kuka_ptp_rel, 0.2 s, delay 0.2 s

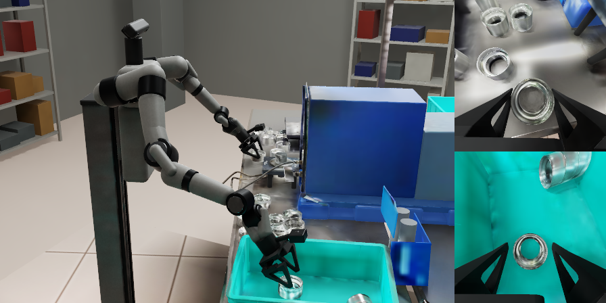R joints -18 36 6 -62 30 39 -11, 541 -513 61, 62 -15 -77, -24 -97 1, 79. L joints -5 81 -35 -86 66 -4 -15, 400 489 41, 69 -12 -71, -18 -98 0, 68. Camera 499 -1749 869, -10 93 -34, 99 11 0

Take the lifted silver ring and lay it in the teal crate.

R: PTP_REL {A1 0.23, A2 0.92, A3 0.14, A4 -2.58, A5 1.41, A6 2.53, A7 1.36}
R: GRIP(80.0)
L: PTP_REL {A1 -0.19, A2 2.29, A3 -0.77, A4 -2.32, A5 1.51, A6 -0.62, A7 -0.27}
L: GRIP(49.9)
